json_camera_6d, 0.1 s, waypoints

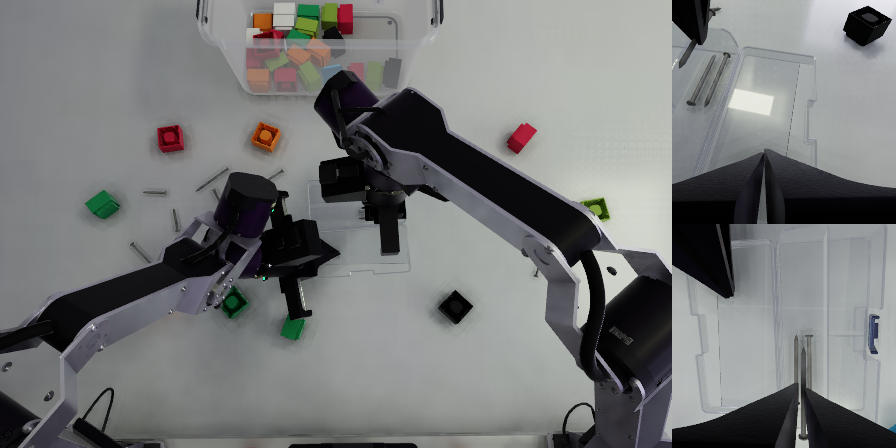R 62 -26 726, 1 24 97, -5 -97 24, 2. L -6 41 750, 69 2 73, 21 95 -23, 0. Camera 751, -2 -24 -97
{"right": {"position": [0.062, -0.026, 0.726], "rotation": [-0.999, 0.048, -0.001, -0.046, -0.969, 0.242], "gripper": 0.002}, "left": {"position": [-0.006, 0.041, 0.750], "rotation": [0.696, -0.305, -0.650, 0.208, 0.952, -0.225], "gripper": 0.000}}

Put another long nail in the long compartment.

{"right": {"position": [0.059, -0.021, 0.744], "rotation": [-0.998, 0.057, 0.002, -0.055, -0.969, 0.243], "gripper": 0.000}, "left": {"position": [-0.010, 0.046, 0.755], "rotation": [0.708, -0.325, -0.626, 0.218, 0.945, -0.244], "gripper": 0.000}}
